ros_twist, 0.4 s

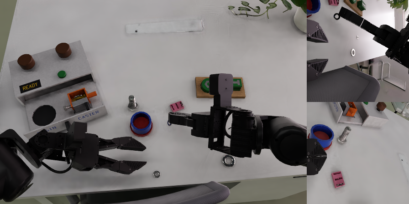R 461 -46 71, 50 50 -71, 21 -86 -46, 1. L 350 55 81, -2 -91 -42, -100 3 -3, 35. Camera 147 37 767, 47 -4 -88, -8 -100 0

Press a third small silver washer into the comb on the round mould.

right_twist: {linear: {x: 0.006, y: -0.020, z: -0.009}, angular: {x: -0.37, y: -0.03, z: 0.04}}
right_gripper: {position: 0.000}
left_twist: {linear: {x: -0.044, y: 0.006, z: -0.057}, angular: {x: 0.27, y: 0.00, z: -0.22}}
left_gripper: {position: 0.035}
